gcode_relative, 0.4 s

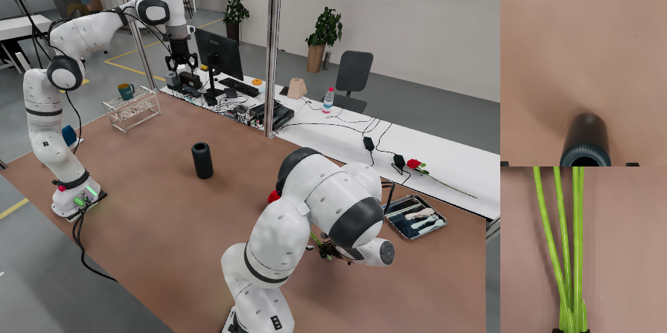R 404 -612 23, 25 51 -82, 90 -44 -1, 11. L 565 242 508, 0 0 -100, 79 -61 0, 68. Camera -192 -650 1000, 59 41 -69, 56 -83 -1

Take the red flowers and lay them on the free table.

T1 G91 G1 X-0.9 Y0.2 Z0.9 A0.1 B0.0 C0.2 S59.9
T2 G91 G1 X0.0 Y0.0 Z0.0 A0.0 B0.0 C0.0 S67.8
